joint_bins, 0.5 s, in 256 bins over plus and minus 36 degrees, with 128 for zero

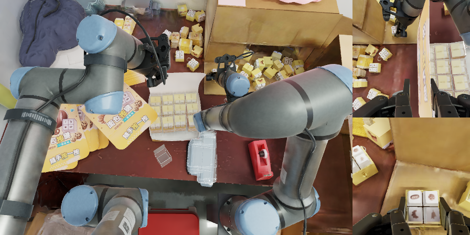R joints -65 -121 -128 19 82 9, 621 -172 29, 63 13 -76, 21 -98 1, 42. L joints -88 -69 -116 -67 67 83, 418 49 339, 31 -39 -87, -95 -13 -28, 25. Camera 20 -16 968, 36 2 -93, 8 -100 1

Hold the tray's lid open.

128 128 128 128 128 128 169 128 128 128 128 128 128 75
